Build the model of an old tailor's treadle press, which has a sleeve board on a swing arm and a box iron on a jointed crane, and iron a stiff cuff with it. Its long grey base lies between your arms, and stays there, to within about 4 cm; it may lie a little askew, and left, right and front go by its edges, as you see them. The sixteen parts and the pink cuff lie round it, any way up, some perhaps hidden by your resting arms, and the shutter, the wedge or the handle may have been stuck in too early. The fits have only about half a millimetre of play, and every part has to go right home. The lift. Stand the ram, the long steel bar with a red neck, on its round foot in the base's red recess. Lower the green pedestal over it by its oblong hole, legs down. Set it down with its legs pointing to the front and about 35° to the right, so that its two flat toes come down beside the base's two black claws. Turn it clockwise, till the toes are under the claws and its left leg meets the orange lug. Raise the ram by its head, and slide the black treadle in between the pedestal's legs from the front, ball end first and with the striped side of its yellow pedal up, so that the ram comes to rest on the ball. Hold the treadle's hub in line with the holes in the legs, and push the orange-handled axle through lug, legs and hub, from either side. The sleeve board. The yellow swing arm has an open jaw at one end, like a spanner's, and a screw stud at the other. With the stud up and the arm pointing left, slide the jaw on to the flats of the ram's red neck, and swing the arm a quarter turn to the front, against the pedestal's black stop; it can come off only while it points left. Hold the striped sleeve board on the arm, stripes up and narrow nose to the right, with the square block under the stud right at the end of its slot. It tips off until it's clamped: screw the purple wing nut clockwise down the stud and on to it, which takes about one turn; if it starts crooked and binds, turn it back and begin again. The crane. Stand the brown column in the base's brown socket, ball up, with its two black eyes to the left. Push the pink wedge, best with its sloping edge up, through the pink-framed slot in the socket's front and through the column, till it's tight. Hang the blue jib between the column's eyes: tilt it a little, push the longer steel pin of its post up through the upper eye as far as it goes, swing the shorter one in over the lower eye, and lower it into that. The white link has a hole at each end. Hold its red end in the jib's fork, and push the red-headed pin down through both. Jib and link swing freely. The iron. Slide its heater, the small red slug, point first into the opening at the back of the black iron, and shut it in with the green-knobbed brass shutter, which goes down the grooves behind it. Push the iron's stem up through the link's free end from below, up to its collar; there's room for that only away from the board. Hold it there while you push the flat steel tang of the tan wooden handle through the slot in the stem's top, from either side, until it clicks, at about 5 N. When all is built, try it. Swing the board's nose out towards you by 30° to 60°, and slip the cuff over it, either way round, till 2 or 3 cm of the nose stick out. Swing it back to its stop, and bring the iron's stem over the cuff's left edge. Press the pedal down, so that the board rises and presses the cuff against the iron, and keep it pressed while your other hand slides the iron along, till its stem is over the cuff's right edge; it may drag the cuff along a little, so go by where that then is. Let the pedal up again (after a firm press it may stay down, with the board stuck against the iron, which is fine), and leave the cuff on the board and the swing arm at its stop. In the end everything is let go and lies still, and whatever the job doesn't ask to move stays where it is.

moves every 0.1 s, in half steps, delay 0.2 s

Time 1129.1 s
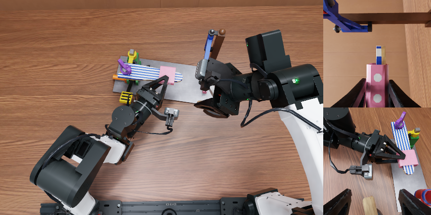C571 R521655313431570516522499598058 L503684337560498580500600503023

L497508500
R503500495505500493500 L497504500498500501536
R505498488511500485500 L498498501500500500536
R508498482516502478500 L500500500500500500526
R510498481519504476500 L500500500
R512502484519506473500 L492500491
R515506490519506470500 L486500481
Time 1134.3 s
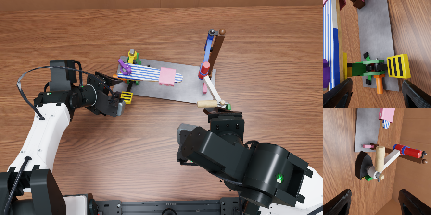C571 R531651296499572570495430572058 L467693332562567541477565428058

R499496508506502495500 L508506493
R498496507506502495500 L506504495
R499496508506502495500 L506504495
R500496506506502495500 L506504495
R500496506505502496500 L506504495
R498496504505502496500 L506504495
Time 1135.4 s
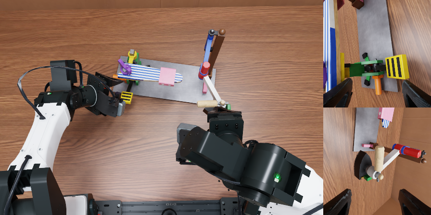C571 R531651296500571570494430571058 L467694332562567541478565427058

R500496503 L505502496
R500496503 L505500496
R501496504 L505500496
R501496504 L505500496
R500496503 L505500496
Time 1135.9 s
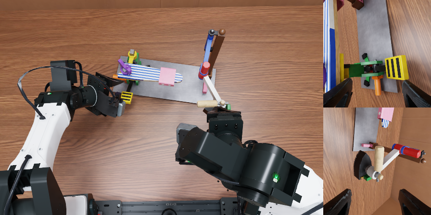C571 R531651296501571571494429571058 L467694332562567540478565427058

R500496503 L505500496
R500496503 L505500496
R500496503 L505500496
R500496503 L505500496
R500496503
R500496503
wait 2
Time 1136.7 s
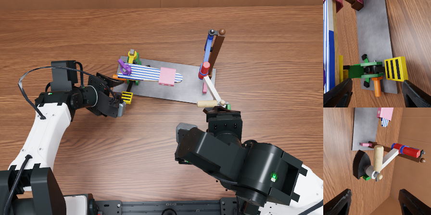C571 R531651297502570571494429570058 L468694331563567540477565427058

R494508511501506504493 L501506502500500500460
R489518521504512507493 L504510505500500500460
R487530530504512507500 L507516508500500500463
R495538537501508502500 L509518511502500499481
R503540540 L508520509
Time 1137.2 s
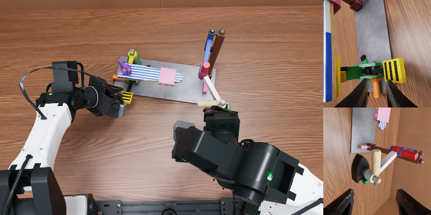C571 R528653299501569573498427569052 L468695331563567539476565428003

R506542537 L508520509
R504534520495496494500 L504514507
R503530516493494495500 L504514507
R500528518496494498500 L502514509
R502528517496496498500 L504514507
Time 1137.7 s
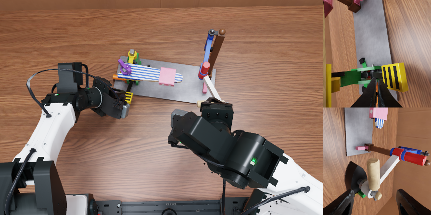C571 R528658306504567574501426567052 L470698332564566539475566429000

R502526514495494497500 L501510507
R501522513494494500500 L498506507
R499522511494496500500 L497504508
R498522507494496500500 L497504508
R499522508496496498500 L497504508
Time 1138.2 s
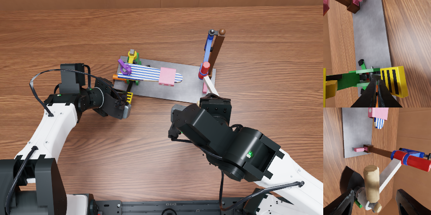C571 R529662310504568574501426568052 L471699332564566539476565428000

R499524511496496498500 L497504508
R499522508496496498500 L495504507
R498518504494496500500 L495504507
R498514501494496500500 L495504507
R498514501494496500500 L495504507
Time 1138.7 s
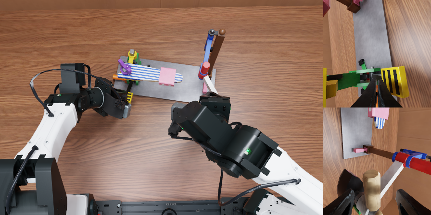C571 R529663311504567574501426567052 L471699332564566539476565428000

R498512501494496500500 L495504507
R498512501494496500500 L495502507
R498512501 L495502507
R497512500 L495502504
R496512501 L495500504
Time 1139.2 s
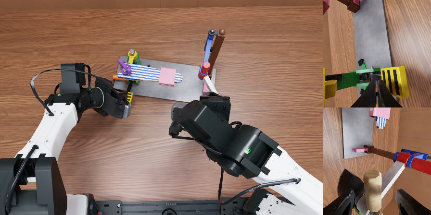C571 R529664312504568573501427568052 L471700332564566539476565428000

R497510500 L497500503
R497510500
R497510500
R497510500
R498510501
R497510500
R497510500
R497510500
R498510501
R498510501
R498508501
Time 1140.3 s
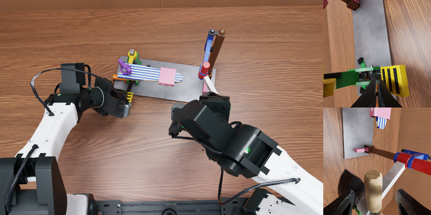C571 R529664312504568573500427568052 L471700333563567539477565428000

R497508500
R497508500
R498508501
R498508501
R498508501
R498508501
R498508501
R498508501
R497506500
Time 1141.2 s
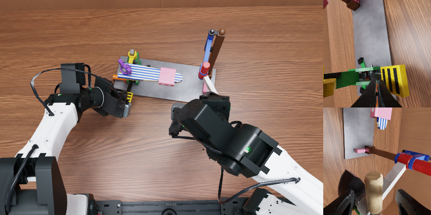C571 R529664312503569572500427569052 L471700333563567539477565428000

R500502500
hold
hold
R500500500500500500460
R500500500500500500460
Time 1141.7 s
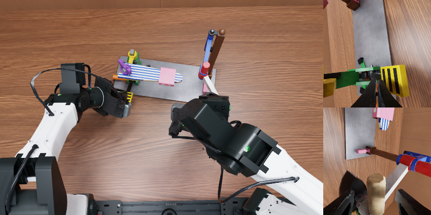C571 R529665312503569572500428569052 L471700333563567539477565428000

R500500500502500499471
R500500500500500500484
R500500500500500500485
R500500500500500500485
hold
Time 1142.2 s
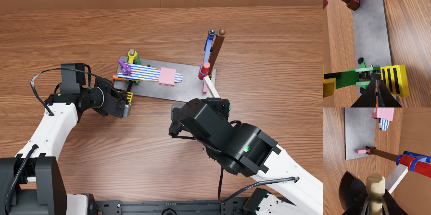C571 R529665312503569572499428569016 L471700333563567539477565428000

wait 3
R480498502499500498490
R460496503497500497490
R440494507495500497490
R430492511
R428492515
R432492520
R437492526
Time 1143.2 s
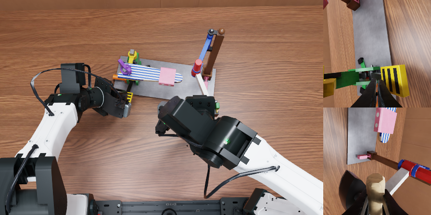C571 R520665313504571570496430572016 L471700333563567539477565428000

R440492531503506500490
R444494536504506499490
R446494539504506499490
R450492543504506499490
R453492549503504497490
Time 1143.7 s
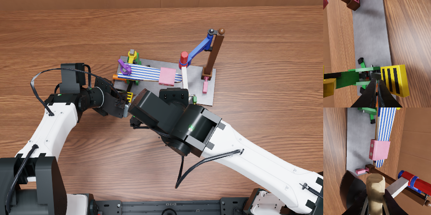C571 R504665318502572569497431572016 L471700333563567539477565428000

R458494553503506497490
R462494557505504496490
R470494563505504496490
R476494564503504495490
R488494550502504496490
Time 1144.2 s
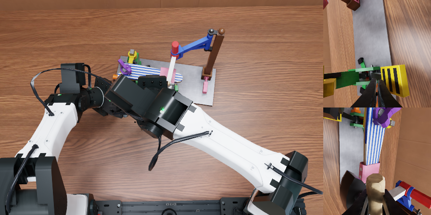C571 R492665327502571570497430572016 L471700333563567539477565428000

R493496543
R496496538
R495496539
R495496534
R497496530
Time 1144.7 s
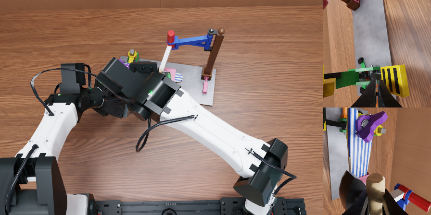C571 R489665334503571570498430571016 L471700333563567539477565428000

R500496527
R501498526
R501498526
R501498526
R503498521
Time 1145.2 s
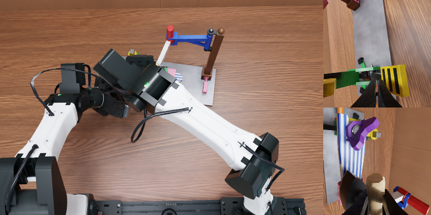C571 R487665339503571570497430571016 L471700333563567539477565428000

R506498516
R508498512
R508498512
R508498512
R508498512
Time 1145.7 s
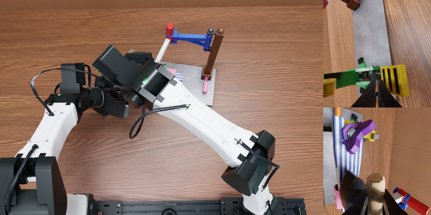C571 R486665340503571570497430571016 L471700333563567539477565428000

R508496512
R508498512
R508496509
R507496508
R507496508
R507496508
R507496508
R507496508
R505496506
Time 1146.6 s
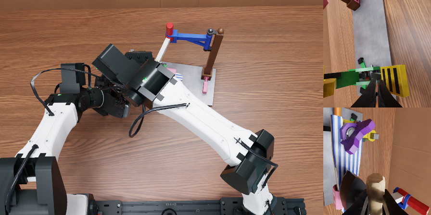C571 R487665341503572570497430572016 L471700333563567539477565428000

R505496503
R503496503
R503496500
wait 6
R506498500 L500506500
R510498499500500500490 L500512500
R510500499 L502518499
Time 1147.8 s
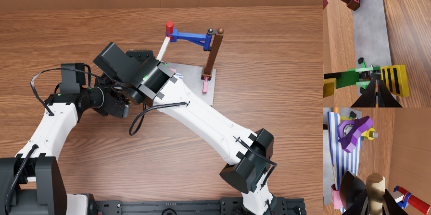C571 R487665342504572570497430572016 L471700333563567540477565428000

R509500498 L500528494
R507500496 L501530489492500499500
R507498496 L502528485492500499500
R507498496 L501524483492500499500
R507498496 L501524483492500499500
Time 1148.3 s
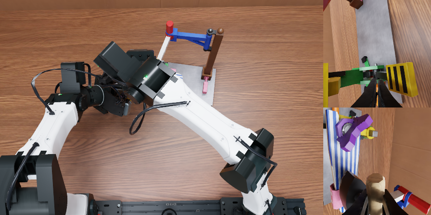C571 R488665342504572570497430572016 L471700335563565542477567430000

R507498496 L501524483492500499500
R507498496 L501524483492500499500
R506498495 L501524483492500499500
R506498495 L501524483492500499500
R506498495 L501524483492500499500
R506498495 L501518489492500499500
R506498495 L500510494
R506498495 L502504496
R506498495 L502502496
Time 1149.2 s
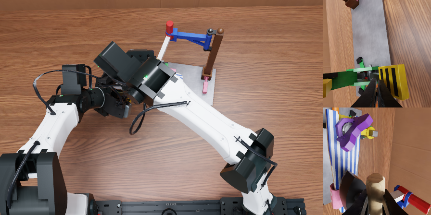C571 R488665342504572570497430572016 L471702334563566540477565428000

R505498496 L502502496
L502502496
L502502496
L502502496
L500502497
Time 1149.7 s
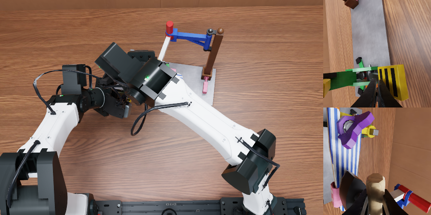C571 R488665341505572570497430572016 L471702333563567540477565427000

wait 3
L500504497
L500510497
L499516493498498501500
L499520490496498501500
L498518489
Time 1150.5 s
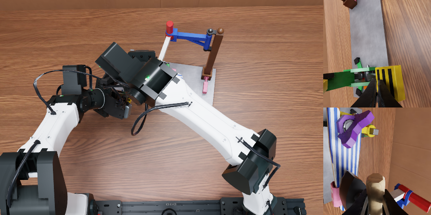C571 R489665341505572570497430572016 L471704332563567539477564427000

L495524486494498502500
L495528483493498504500
L494528484493498504500
L493532483495498504500
L493534483495498504500
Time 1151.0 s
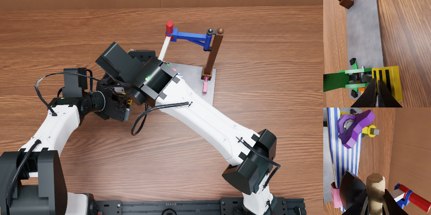C571 R489665341504572570497431572016 L471706331563568538478563426000

L491536484
L491534487
L491536487497498505500
L491536487497498505500
L491528489497498505500
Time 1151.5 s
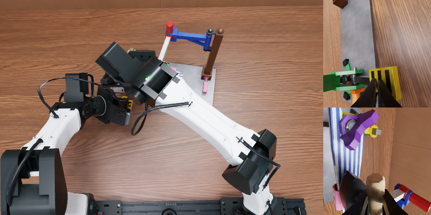C571 R489665341504572570497431572016 L471710329563568537478562425000

L488530489495498507500
L488532489495498507500
L488532486495498507500
L488534486494498508500
L487536485494498508500
